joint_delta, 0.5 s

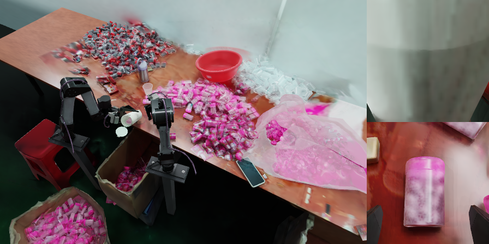R joints 25 98 28 47 -25 -10, 327 -85 46, 57 75 -35, 80 -61 -1, 67. L joints -39 114 24 82 49 59, 237 -17 66, 3 -100 -9, -60 5 -80, 63. Camera -550 -580 1155, 60 19 -78, 31 -95 0

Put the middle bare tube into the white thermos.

R504560502554503503501 L500500500500500500459
